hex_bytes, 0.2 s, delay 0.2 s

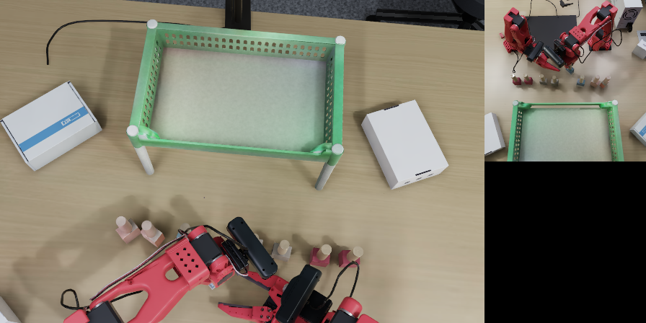R 9 796 109, -77 34 54, 56 -5 83, 50. L -26 763 125, -2 100 -1, -87 -2 -50, 13. Camera 831, 2 93 36, 100 -2 0

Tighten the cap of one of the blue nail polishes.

8337AC8E784782F7E8A2B7F57EC7EE800800800FFF
